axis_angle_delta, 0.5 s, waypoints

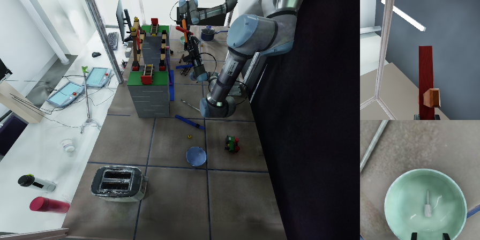R 390 -756 107, -17 1 -99, 78 -61 -14, 34. L 371 47 492, 37 -61 70, -70 31 64, 20. Camera 384 1118 1019, 2 -57 -82, -100 -5 1

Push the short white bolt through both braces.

right position: 0.2 0.8 -3.5; rotation: -0.02 0.82 0.57 1.9; gripper: 2.5
left position: 0.0 0.0 0.0; rotation: 0.56 -0.52 0.65 0.1; gripper: 0.0
